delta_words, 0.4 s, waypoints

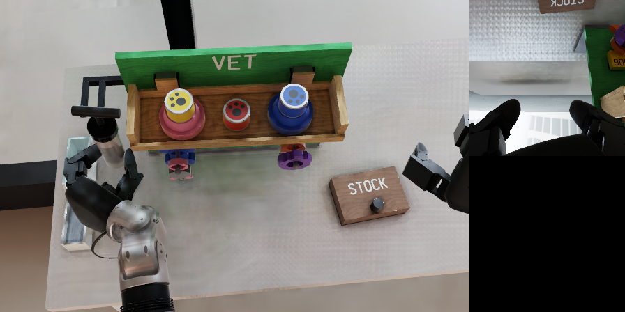R 260 544 273, -6 62 78, -100 0 -8, 54, tips -14 50 130, -16 113 128, -47 42 59. L -185 673 330, 19 22 96, -98 1 20, 34, tips 8 63 125, 9 105 132, 45 42 55. Camera 776, 0 90 44, 100 0 0

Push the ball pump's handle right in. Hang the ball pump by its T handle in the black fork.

R up 1 tipaway 0 open 6t500502500i500499500 L left 1 down 2 away 13 tipaway 0 close 20t500501500i500501500
